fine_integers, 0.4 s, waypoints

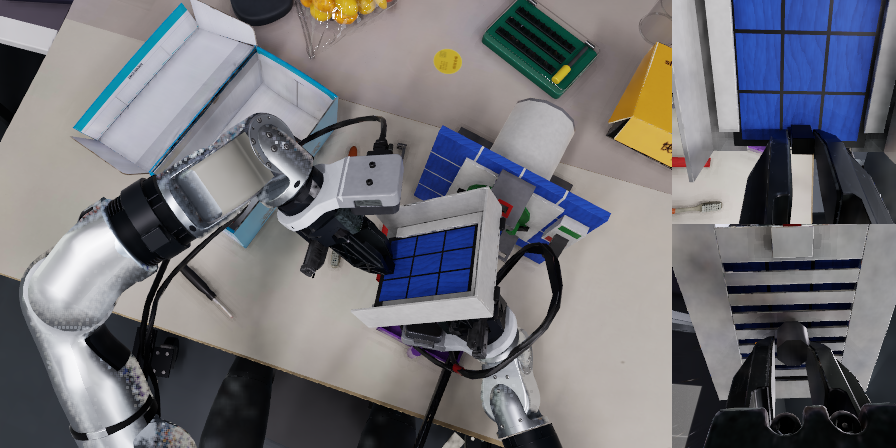R 284 -44 232, 14 64 75, -94 -15 31, 18. L 276 19 233, -10 -76 -64, -93 -15 33, 14. Camera 140 12 807, 25 11 -96, 39 -92 0
28403,-4395,23209,-3478,7489,17514,1788,27604,1886,23324,18756,-13656,5183,1403

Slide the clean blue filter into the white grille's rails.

28403,-4186,22905,-3477,7663,17569,0,27616,1886,23425,18690,-13621,5243,2980
